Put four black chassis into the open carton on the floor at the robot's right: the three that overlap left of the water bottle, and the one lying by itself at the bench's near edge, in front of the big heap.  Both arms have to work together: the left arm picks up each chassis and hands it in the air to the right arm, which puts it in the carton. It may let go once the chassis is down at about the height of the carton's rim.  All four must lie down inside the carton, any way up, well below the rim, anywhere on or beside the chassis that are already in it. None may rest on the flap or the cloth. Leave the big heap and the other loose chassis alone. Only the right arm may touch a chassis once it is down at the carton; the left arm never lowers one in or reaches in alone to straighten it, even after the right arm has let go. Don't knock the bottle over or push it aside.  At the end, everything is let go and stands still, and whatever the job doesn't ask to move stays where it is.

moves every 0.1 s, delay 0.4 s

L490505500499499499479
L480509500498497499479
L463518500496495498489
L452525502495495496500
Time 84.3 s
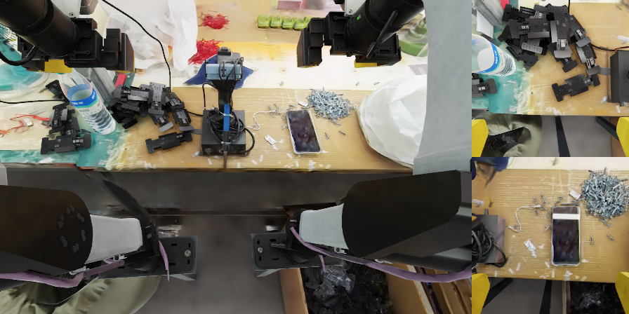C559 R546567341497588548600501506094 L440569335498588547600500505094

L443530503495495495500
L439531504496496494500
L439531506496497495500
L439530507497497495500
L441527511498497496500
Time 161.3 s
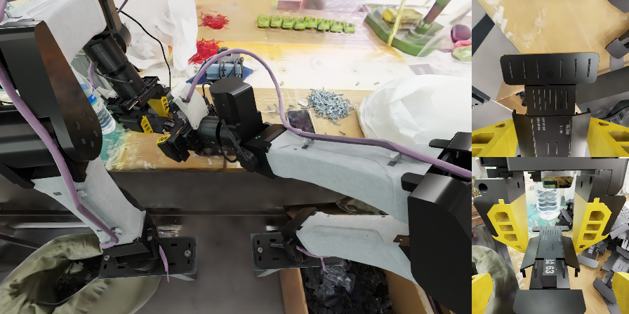C559 R466601329416536539542501591089 L457606333531594484543501590048

hold
hold
R500501500499500500460
R501501500499500500460
R501502500499500500460
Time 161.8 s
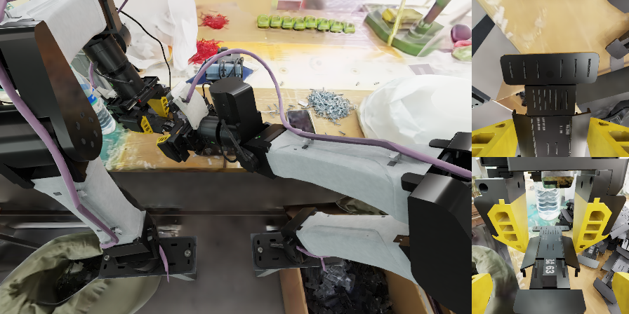C559 R466601329416536539542501591089 L457606333531594484543501590048

R501502500500500500460
R501502500500500500460
R501502500500500500460
R501502500500500500460
L500501500500501500536
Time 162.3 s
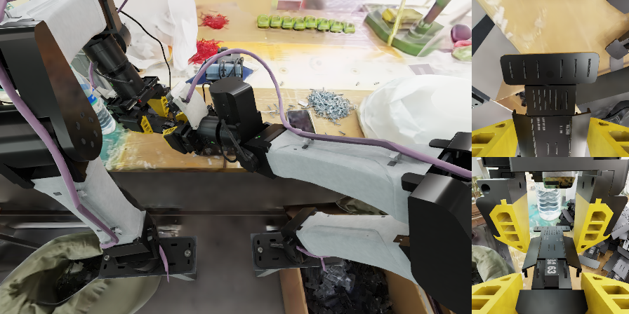C559 R466601329415536539542501591043 L457606333531594484543501590048

L500501500500501500536
L500501500500501500530
hold
hold
hold
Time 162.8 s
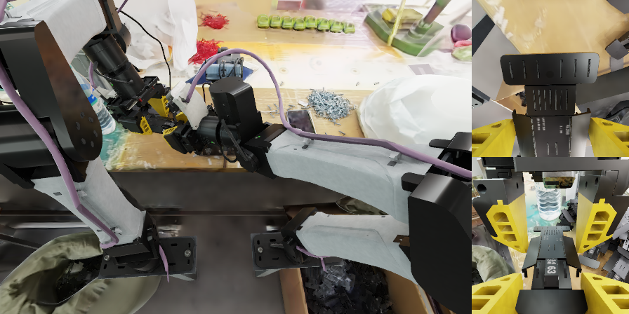C559 R466601329415536539542501591043 L457606333531594484543501590067

hold
R510499495
R519497491
R538491483
R552487477500501499490
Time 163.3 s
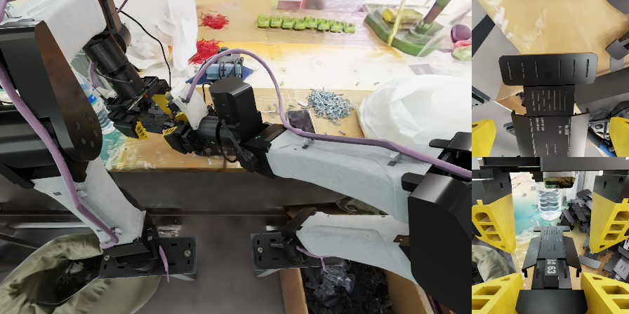C559 R466601329415536539542501591043 L457606333531594484543501590083

R565485473496507493490
R570488469491513486490
R568493473483521480490 L497496498501503502500
R566494477478526478490 L493492497502506505500
R567500485475532477490 L488485495505511509500
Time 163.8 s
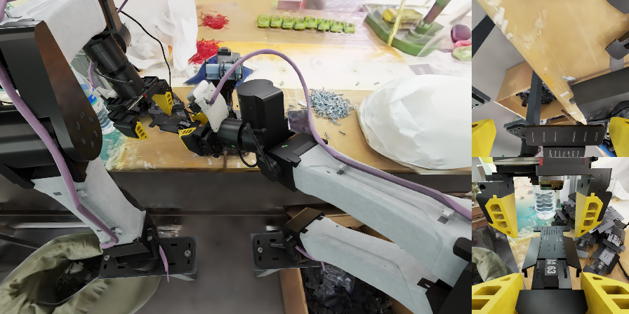C559 R479595325416532543545499589043 L457606333531594484543501590083

R572511490473537478490 L484479492506514512500
R574514493473540481490 L482474488508517514500
R574513496474541484490 L481472486508518514500
R572511499476542487490 L481473486509518514500
R570510501478541490490 L481474487509519514500
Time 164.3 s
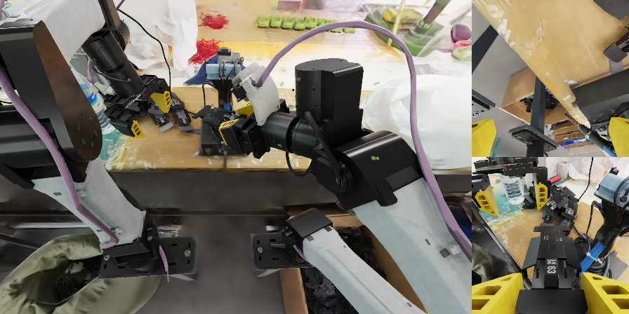C559 R502583319436548560568499573043 L454605334526596485548500588083

R569509498479541493490 L480475488509519514500
R569508495481541495490 L480475489510519514500
R568508489482540497490 L480475490511519513500
R567508484483539499490 L479475491512519513500
R567510478484539500490 L478476492513518512500
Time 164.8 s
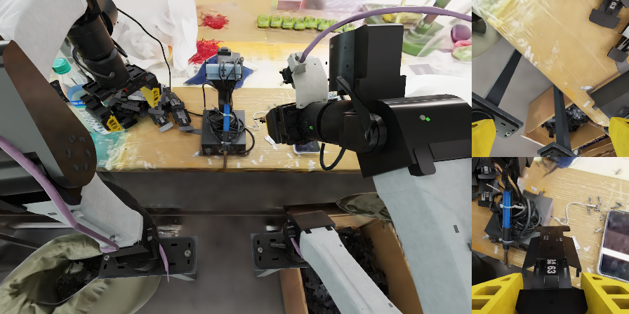C559 R528585322479573565596502529043 L448596331508600494565499576083

R566511473485538502490 L479477494513518511500
R565515467486537503490 L482481496512516510500
R565516464486537504490 L485485499511515509500
R562524461487535505490 L490491502507511506500
R561531460488534505490 L494497503504507504500
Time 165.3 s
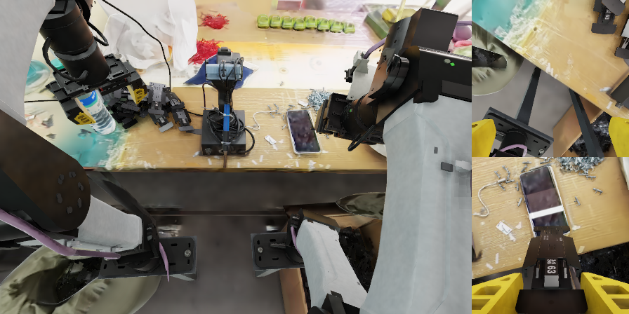C559 R556590321511586550596503473043 L441587326494599508580500559083

R556541460490532504490 L496500504502504502500
R552550460490530504490 L497501505503502502500
R546558461491528504490 L497501504
R544560462492527502490 L498501504
R540563464493525500490 L498499503
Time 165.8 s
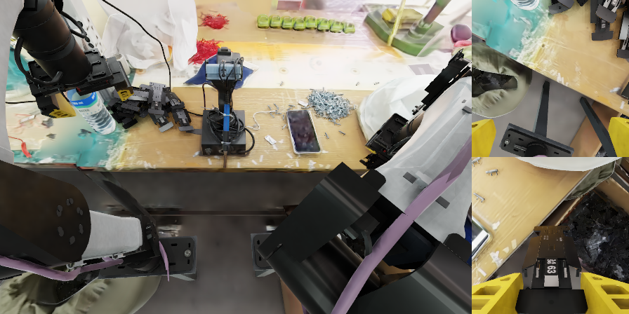C559 R584601308523594526568503427043 L437582325490598519588500548083

R538565465493523498490 L499498502
R535568467493521497490
R534569469493520495490
R531571471492519493490
R530571473492518490490
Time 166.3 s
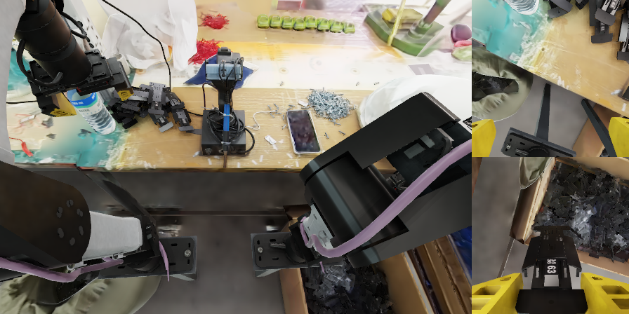C559 R599627293520598508537500407043 L437582326489597520589501546083

R526573475491517488490
R525573477490517487490
R523573479489515485490
R523573481488514483490
R519573483487512482490
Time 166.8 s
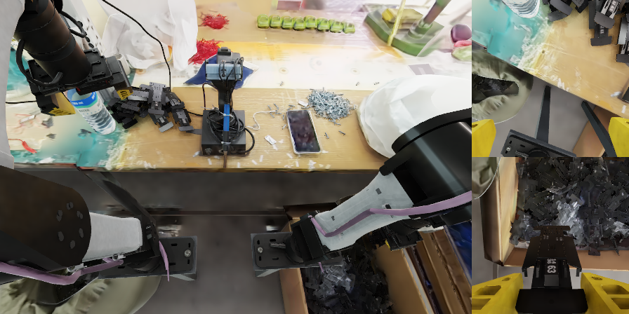C559 R606659283518598495515493401043 L437582326488597522589501546083

R518572485486511481490
R521570489486510479490
R521568489486510479490
R516558488487509482490
R510549487487508485490
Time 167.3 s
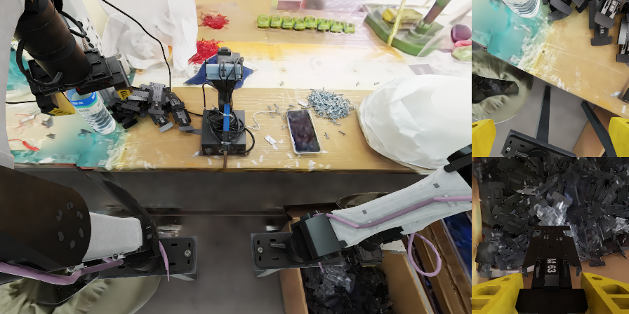C559 R606695276523595480499480402043 L437582326488597522589501546083

R507535487488507489490
R502528487489507492490
R497515486490506496490
R494506486492505498490
R492500487492504500540
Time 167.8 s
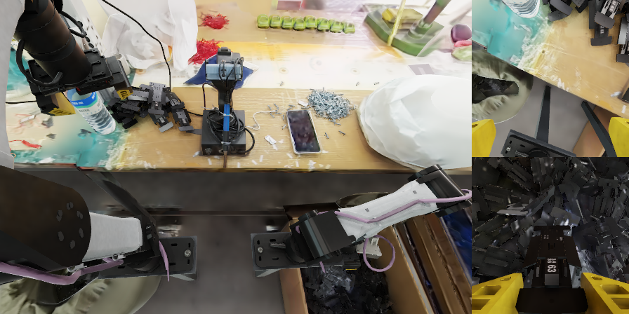C559 R611723275538587468488471405043 L437582326488597522589501546083

R492500488493503501540
R491501488493502502540
R491501489493502502510
R490502490494502502505
R491502492496501503500
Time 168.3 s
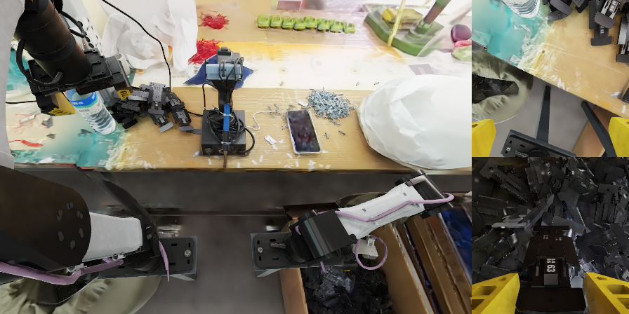C559 R613728275543583464482469407064 L437582326488597522589501546083

R494502495498501503500
R497501498
hold
hold
hold
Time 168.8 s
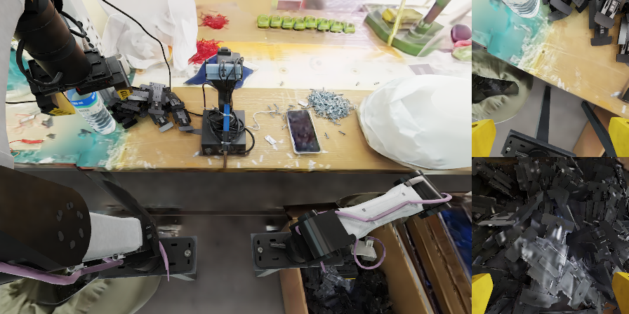C559 R611728272542581459481464409089 L437582326488597522589501546083

R502499501
R502499501
R502499501
R502499502
R502499502
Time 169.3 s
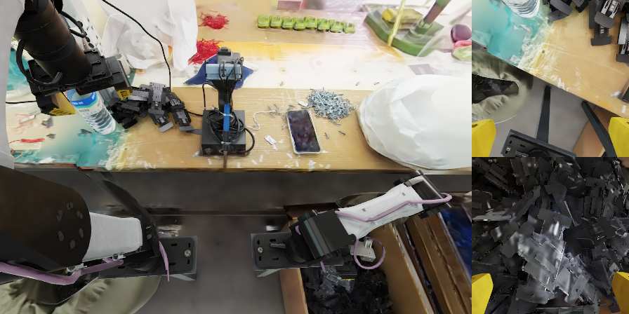C559 R610729272540581458481462409089 L437582326488597521589501546083

R502499502
R502499501
R502499501
R502499501
R502499502
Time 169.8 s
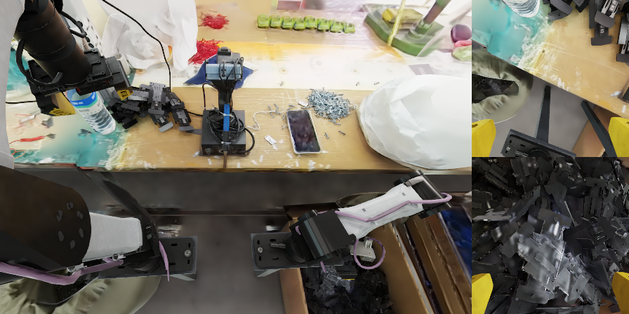C559 R610729272540581458481462409089 L437582326488597521589501546083

R501500502
R502500502
hold
hold
hold
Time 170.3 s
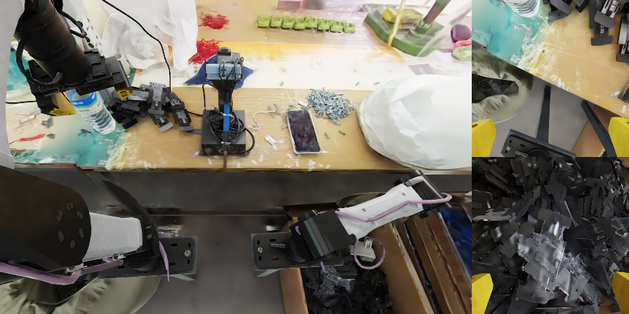C559 R610729272540581458481462409089 L437582326488597521589501546083

hold
hold
hold
hold
hold
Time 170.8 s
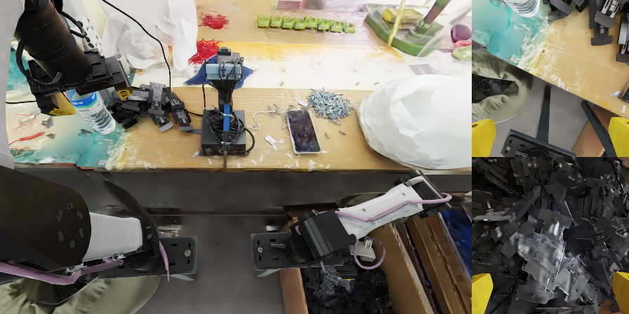C559 R610729272540581458481463409089 L437582326488597521589501546083

hold
hold
R501486500501499499500
R501473499503497500500
R503449499506495500500
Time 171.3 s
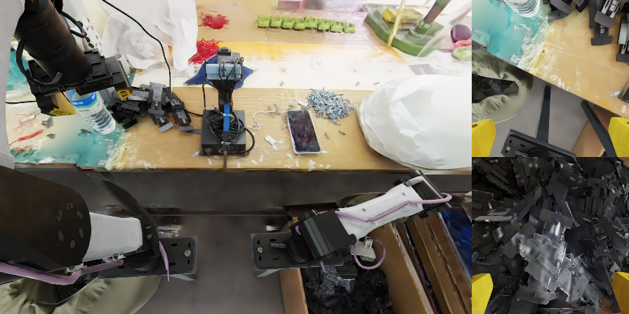C559 R610729272540581458481463409089 L437582326488597521589501546083

R508434500508494499500
R511423501510492498500
R513420503511490498500
R509420503511489500500
R505422502511488503500
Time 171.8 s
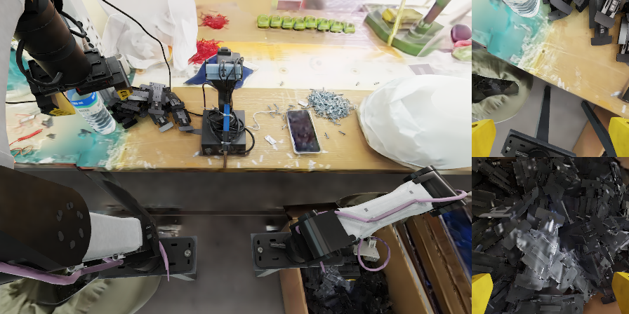C559 R609718271539584462483466408089 L437582326488597521589501546083

R499428502510487506500
R493435502509487508500
R485452502507488511500
R478467502506489514500
R474484502504491516500
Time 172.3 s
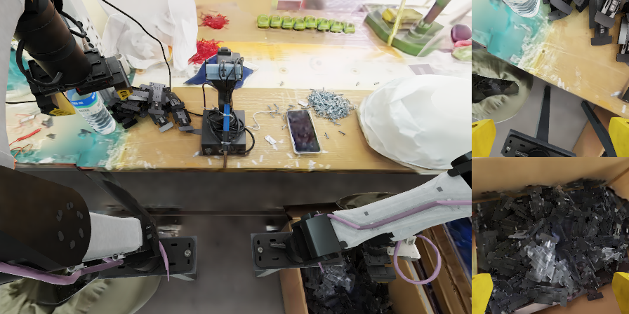C559 R615682271548585477488481403089 L437582326488597521589501546083

R477490502503492514500
R486495502502494510500
R492499502502495507500
R496502501501496505500
R499501501500497503500
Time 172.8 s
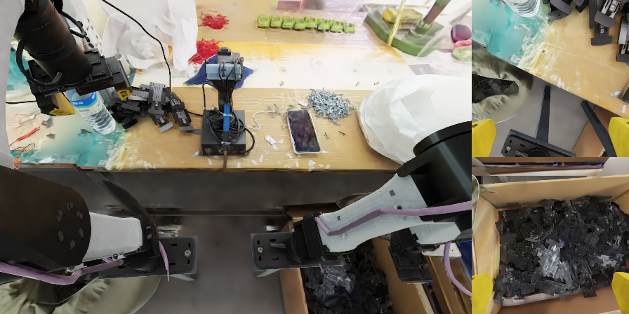C559 R616659270548587489497490401089 L437582326488597521589501546083

hold
R504499500
R504499500
hold
hold
